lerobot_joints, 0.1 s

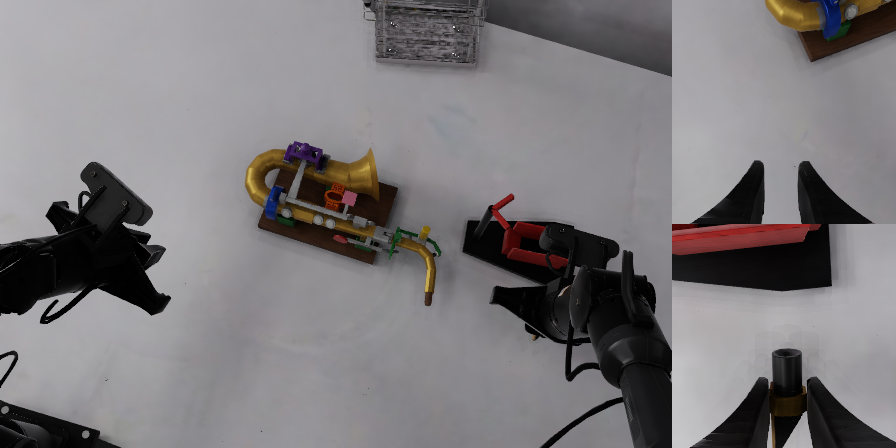R joints 8 111 -63 1 39 8, 359 -225 38, 13 3 -99, 5 -100 -2, 18. L joints -6 66 -29 -23 29 35, 255 242 135, 49 -20 -85, -37 -93 0, 18. Camera 91 -45 899, 32 12 -94, 34 -94 0
{"right_j1.pos": 8.1, "right_j2.pos": 110.5, "right_j3.pos": -62.8, "right_j4.pos": 1.0, "right_j5.pos": 39.2, "right_j6.pos": 7.9, "right_grip.pos": 18, "left_j1.pos": -5.7, "left_j2.pos": 65.7, "left_j3.pos": -29.0, "left_j4.pos": -23.3, "left_j5.pos": 28.7, "left_j6.pos": 35.4, "left_grip.pos": 18}

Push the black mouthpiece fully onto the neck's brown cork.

{"right_j1.pos": 14.1, "right_j2.pos": 107.0, "right_j3.pos": -58.3, "right_j4.pos": 1.3, "right_j5.pos": 37.4, "right_j6.pos": 11.9, "right_grip.pos": 0, "left_j1.pos": -5.7, "left_j2.pos": 65.7, "left_j3.pos": -29.0, "left_j4.pos": -23.3, "left_j5.pos": 28.7, "left_j6.pos": 35.4, "left_grip.pos": 18}
